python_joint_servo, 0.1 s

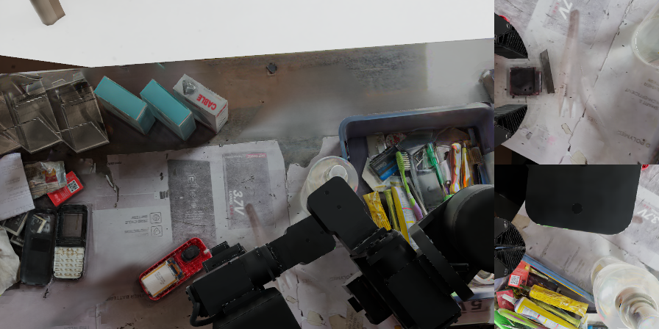R joints -68 -47 111 -133 -129 26 -73, 160 -112 111, 0 0 -100, 54 -84 0, 0. L joints 13 5 -50 -107 -106 73 -96, 178 58 29, 0 0 -100, -91 -41 0, 57. Camera 170 44 916, 20 -2 -98, -8 -100 0
right.servo_j([-1.181, -0.827, 1.944, -2.327, -2.248, 0.460, -1.278])
right.gripper.move(0.000)
left.servo_j([0.223, 0.094, -0.867, -1.866, -1.848, 1.271, -1.668])
left.gripper.move(0.057)

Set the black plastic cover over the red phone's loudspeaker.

left.servo_j([0.221, 0.093, -0.865, -1.853, -1.814, 1.273, -1.635])
left.gripper.move(0.058)
